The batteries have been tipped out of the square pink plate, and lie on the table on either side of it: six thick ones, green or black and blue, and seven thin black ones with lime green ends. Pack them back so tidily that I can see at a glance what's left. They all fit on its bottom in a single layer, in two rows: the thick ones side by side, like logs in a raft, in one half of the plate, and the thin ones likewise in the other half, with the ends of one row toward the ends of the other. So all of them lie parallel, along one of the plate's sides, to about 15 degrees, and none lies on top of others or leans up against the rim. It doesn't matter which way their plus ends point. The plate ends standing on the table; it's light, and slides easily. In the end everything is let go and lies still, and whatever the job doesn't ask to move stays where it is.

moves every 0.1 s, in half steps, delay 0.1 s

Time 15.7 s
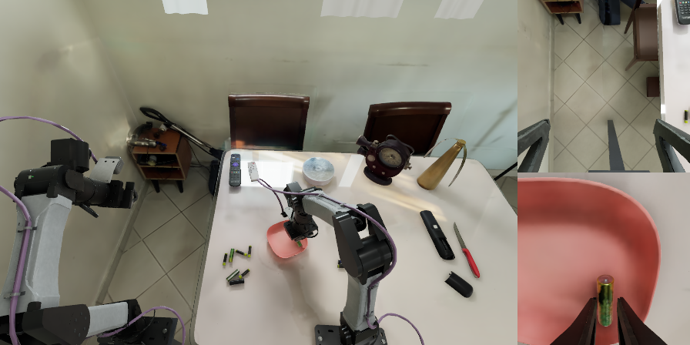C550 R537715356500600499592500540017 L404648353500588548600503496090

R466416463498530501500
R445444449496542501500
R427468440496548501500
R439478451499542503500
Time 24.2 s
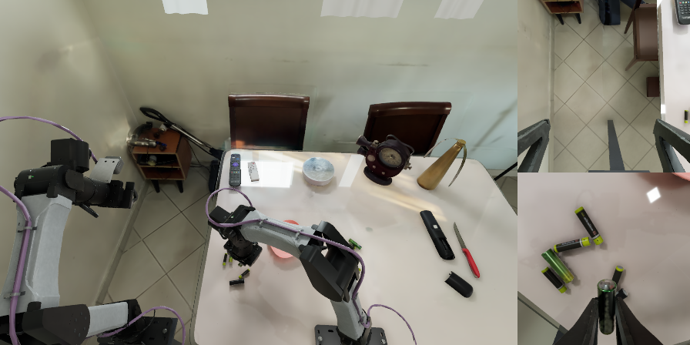C550 R492704331501600500584499446013 L404648353500588548600503496090

R580478543504442505500
R575476548507438508500
R570476546507436508500
R570478544507434508500
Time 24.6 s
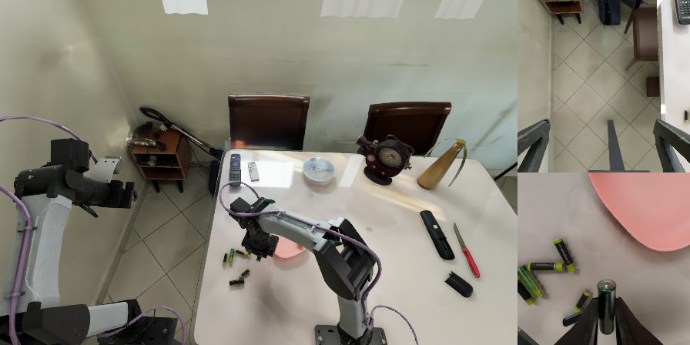C550 R505704337502600499595497468013 L404648353500588548600503496090

R570480546507434508500
R572480545509434508500
R572482545509434508500
R567480543509434508500
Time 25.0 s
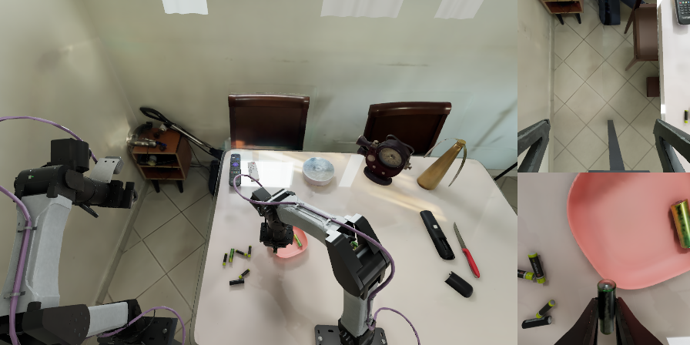C550 R518704344501600499600498495013 L404648353500588548600503496090

R560480541508438506500
R546480531508448506500
R538484525508450506500
R530488521508452506500
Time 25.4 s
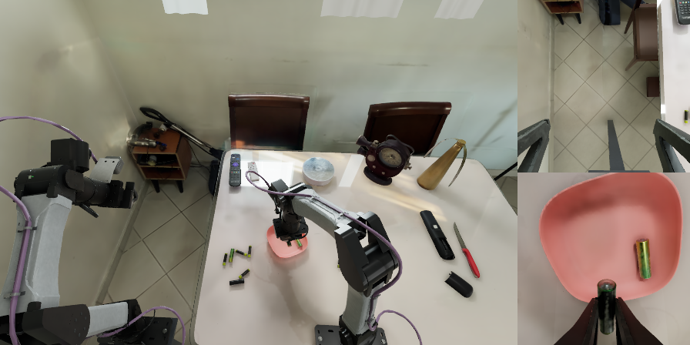C550 R527704350500600499598500520013 L404648353500588548600503496090

R525488519508458506500
R515496514508470506500
R505500509508480506500
R499506504508488504500
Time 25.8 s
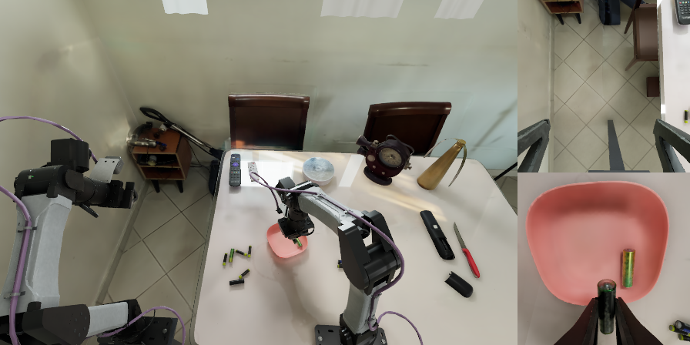C550 R531704352500600499593501537013 L404648353500588548600503496090

R497506505508494504500
R498502507508498504500
R498506507508498504500
R498508507508498504500
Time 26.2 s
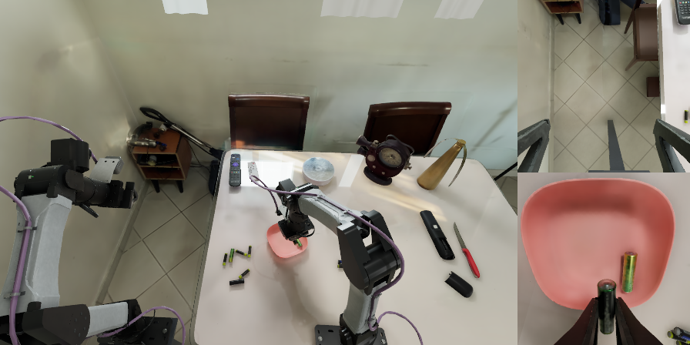C550 R531706352499600500592501540013 L404648353500588548600503496090

R497506505506498504500
R497502505506500504500
R497498505505500503500
R499498504
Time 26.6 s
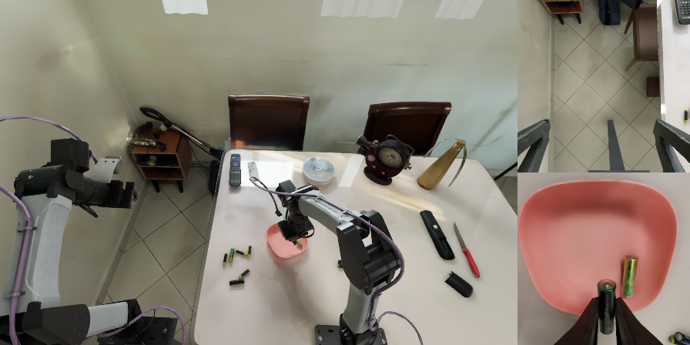C550 R531707352499600501591501541013 L404648353500588548600503496090

R499498503
R499496503
hold
R501496502
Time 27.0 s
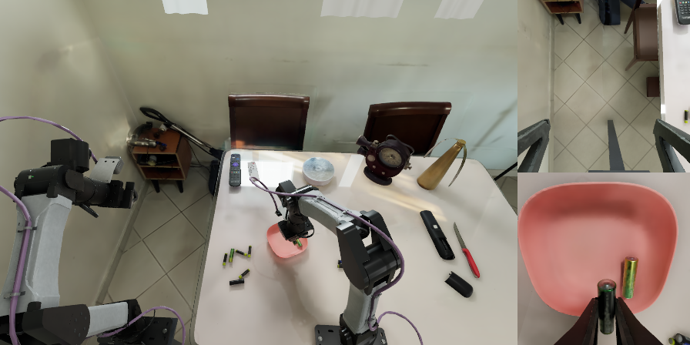C550 R531708352499600501591501541013 L404648353500588548600503496090

R499494503
R499494503
R499494503
R501494502
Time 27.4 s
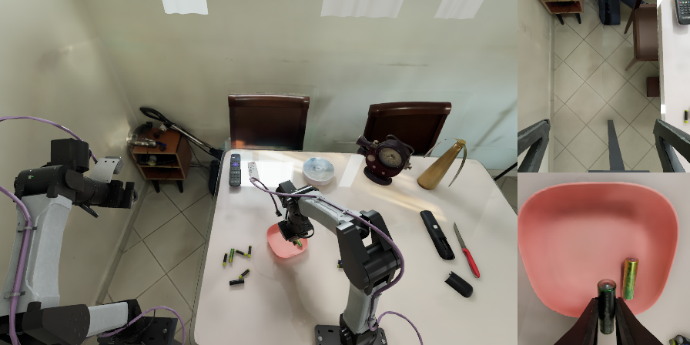C550 R531708352499600501591501541013 L404648353500588548600503496090

R500494500
R500494500
hold
hold
hold
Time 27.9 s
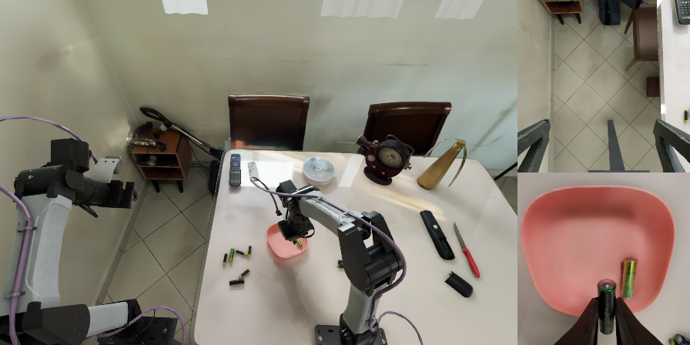C550 R531707352498600503591501541013 L404648353500588548600503496090

hold
R502518499
R504532499
R506542500
R503538503500502500500
R500536506
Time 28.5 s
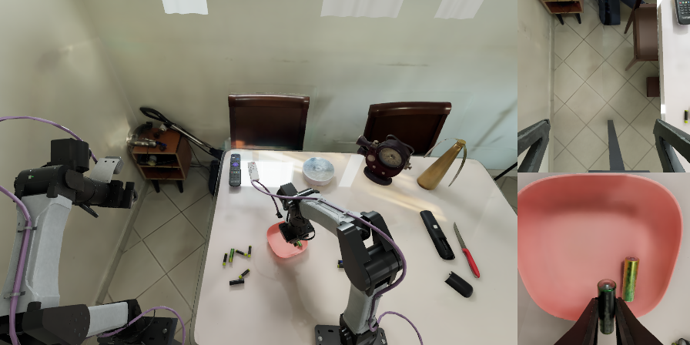C550 R532710351498600502592501540013 L404648353500588548600503496090

R497536505
R499538503
R501540502
R502538499
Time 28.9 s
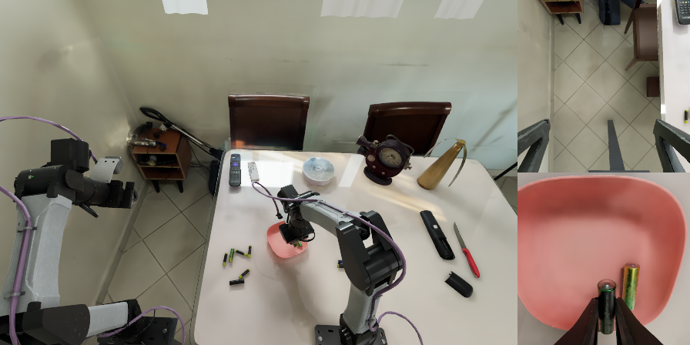C550 R532712352497600504592501540013 L404648353500588548600503496090

R500536500
R502536499
R501532497
R503530495
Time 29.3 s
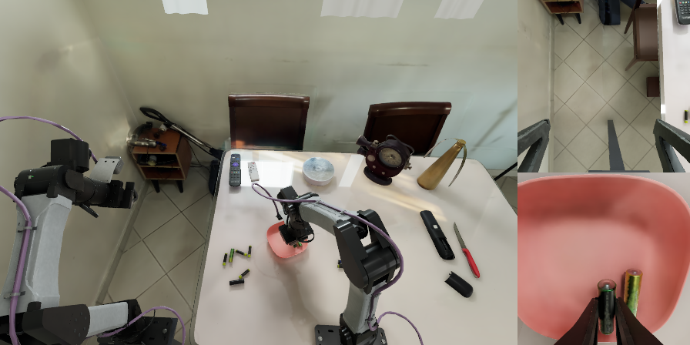C550 R532715352497600504592501540013 L404648353500588548600503496090

R503526495
R501524497
R503524495495500497500
R503524495495500497500
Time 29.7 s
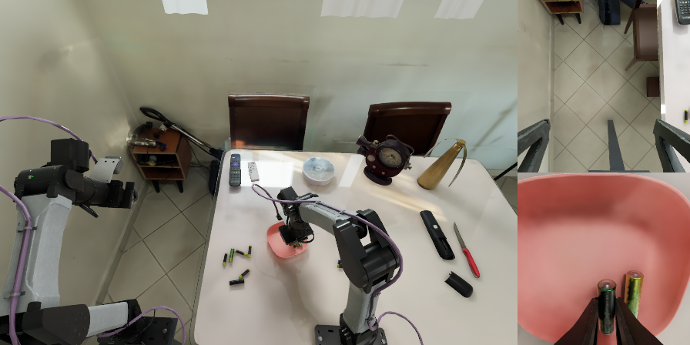C550 R532715352497600504592501540013 L404648353500588548600503496090

R503520495
R501510497
hold
hold
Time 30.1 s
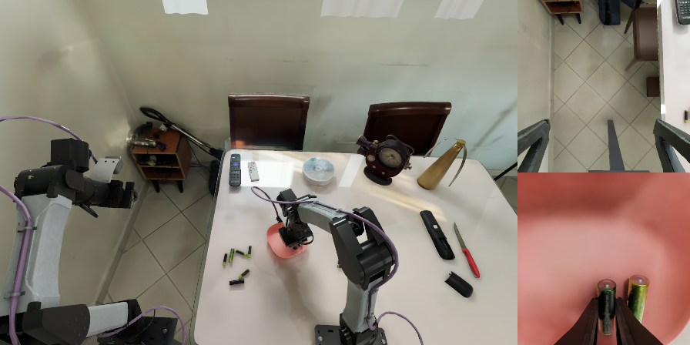C550 R532718352498600502592501540013 L404648353500588548600503496090

hold
hold
hold
R500500500500500500514
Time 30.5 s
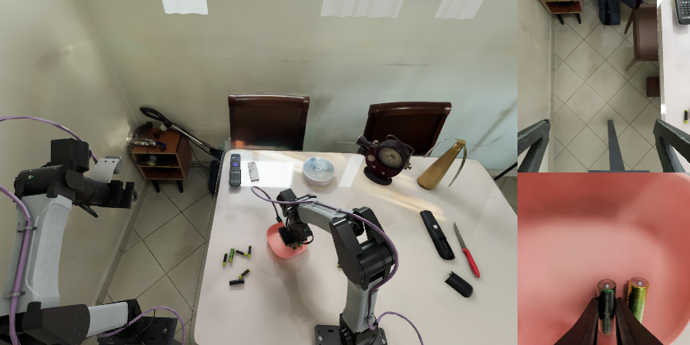C550 R532718352498600503592501540013 L404648353500588548600503496090

hold
hold
R500500500500500500490
R500500500500500500490
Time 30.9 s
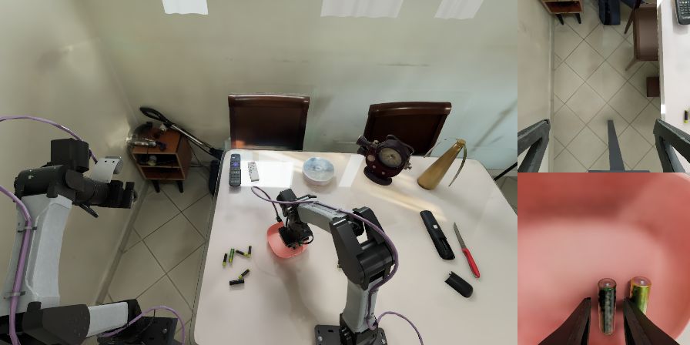C550 R532718352498600503592501540026 L404648353500588548600503496090

R500500500500500500494
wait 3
R497482505503500501500
R494466513505500503500
R495434510
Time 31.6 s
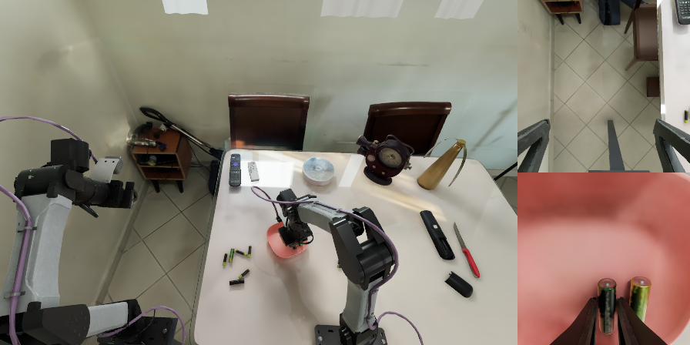C550 R532718352498600503592501540017 L404648353500588548600503496090

R497404509505500503500
R485400494503516501500
R477408476498532501500
R460438457496546499500
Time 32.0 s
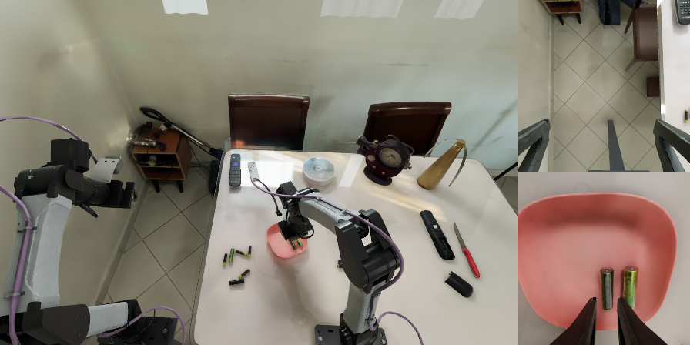C550 R531709354497600504593501537017 L404648353500588548600503496090

R445460445496552499500
R435470446498558501510
R433470453501562504510
R435470459503564503505
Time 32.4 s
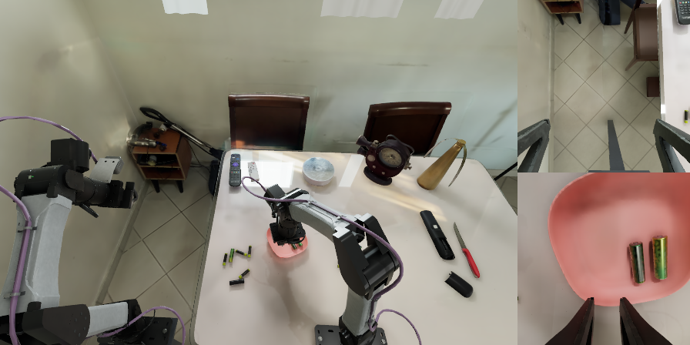C550 R523706346500600500599500516023 L404648353500588548600503496090

R432470460504564505500
R430470460506564504500
R428472461506566504500
R428474461504566505500
